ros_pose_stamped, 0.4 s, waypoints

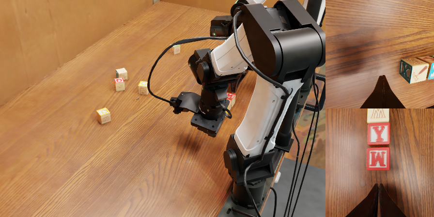R 174 -164 29, -9 48 -87, 99 1 -10, 0. L 165 69 33, 15 -29 -94, 1 -96 30, 0. Camera -114 841 673, 38 -72 -57, -88 -47 0
right_pose: {position: {x: 0.1736, y: -0.1636, z: 0.0290}, orientation: {x: -0.692, y: -0.677, z: -0.137, w: 0.210}}
right_gripper: {position: 0.0000}
left_pose: {position: {x: 0.1646, y: 0.0691, z: 0.0332}, orientation: {x: 0.986, y: 0.018, z: 0.075, w: 0.148}}
left_gripper: {position: 0.0000}

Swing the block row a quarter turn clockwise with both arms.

right_pose: {position: {x: 0.1730, y: -0.1393, z: 0.0270}, orientation: {x: -0.694, y: -0.677, z: -0.131, w: 0.210}}
left_pose: {position: {x: 0.1667, y: 0.0264, z: 0.0299}, orientation: {x: 0.977, y: 0.024, z: 0.108, w: 0.183}}
